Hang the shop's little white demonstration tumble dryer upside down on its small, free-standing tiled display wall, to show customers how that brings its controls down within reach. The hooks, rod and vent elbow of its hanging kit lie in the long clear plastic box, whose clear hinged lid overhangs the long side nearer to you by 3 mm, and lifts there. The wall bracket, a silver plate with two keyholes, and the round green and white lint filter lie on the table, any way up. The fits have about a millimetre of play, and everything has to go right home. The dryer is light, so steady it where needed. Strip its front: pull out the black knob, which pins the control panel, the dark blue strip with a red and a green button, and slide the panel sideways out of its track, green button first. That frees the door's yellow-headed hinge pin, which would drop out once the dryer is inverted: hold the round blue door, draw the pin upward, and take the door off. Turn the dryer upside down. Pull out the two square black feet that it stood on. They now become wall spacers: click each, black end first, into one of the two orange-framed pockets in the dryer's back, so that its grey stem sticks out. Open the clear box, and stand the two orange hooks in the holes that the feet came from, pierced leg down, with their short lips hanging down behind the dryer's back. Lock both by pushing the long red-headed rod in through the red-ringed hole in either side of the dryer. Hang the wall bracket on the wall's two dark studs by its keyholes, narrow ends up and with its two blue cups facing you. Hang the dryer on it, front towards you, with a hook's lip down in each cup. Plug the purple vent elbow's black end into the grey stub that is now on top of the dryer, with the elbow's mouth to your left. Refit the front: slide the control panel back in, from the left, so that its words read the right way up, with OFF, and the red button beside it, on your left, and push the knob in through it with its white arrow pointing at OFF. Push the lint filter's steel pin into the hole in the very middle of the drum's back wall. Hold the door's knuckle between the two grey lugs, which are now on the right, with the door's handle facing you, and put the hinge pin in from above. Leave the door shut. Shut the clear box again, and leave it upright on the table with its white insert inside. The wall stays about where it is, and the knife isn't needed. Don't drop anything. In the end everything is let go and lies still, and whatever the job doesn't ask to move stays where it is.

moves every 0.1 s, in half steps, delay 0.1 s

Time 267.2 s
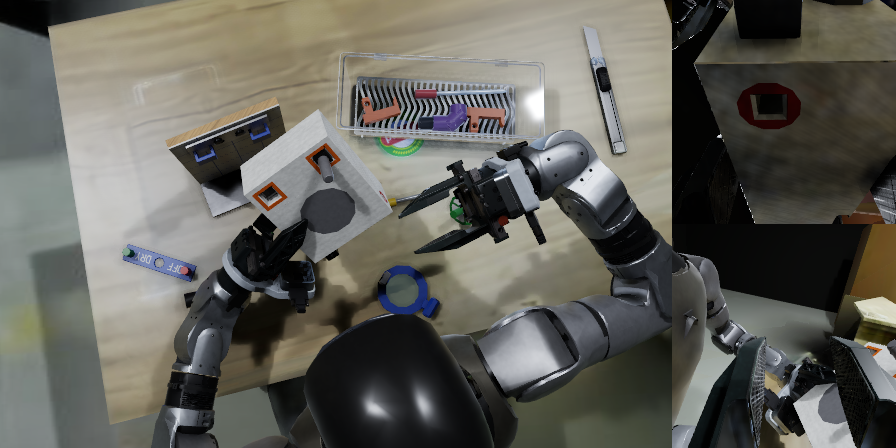C580 R512662273410487457459485590034e582682260 L486688287563451560483567572060e449704214

R512526490467500496500 L507500505496498494490
R510528491467500496500 L507500505496498494490
R510530491465500496500 L507500505493498495490
R508530490465500496500 L509500504493498495490
